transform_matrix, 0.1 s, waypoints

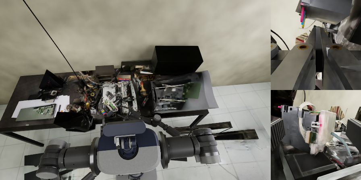R 418 91 140, 45 89 8, 87 -45 19, 75. L 340 232 116, 99 10 -4, -1 -31 -95, 0. Camera -122 -37 1300, 54 -3 -84, -9 -100 -3
right matrix: -0.205 0.870 0.448 0.418 0.018 -0.455 0.890 0.091 0.979 0.191 0.077 0.140; gripper: 0.075
left matrix: 0.104 -0.011 0.994 0.340 -0.947 -0.305 0.096 0.232 0.303 -0.952 -0.043 0.116; gripper: 0.000

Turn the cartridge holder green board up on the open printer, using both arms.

right matrix: -0.195 0.865 0.462 0.417 0.027 -0.467 0.884 0.088 0.980 0.185 0.068 0.139; gripper: 0.074
left matrix: 0.111 -0.014 0.994 0.338 -0.948 -0.301 0.101 0.231 0.298 -0.953 -0.047 0.115
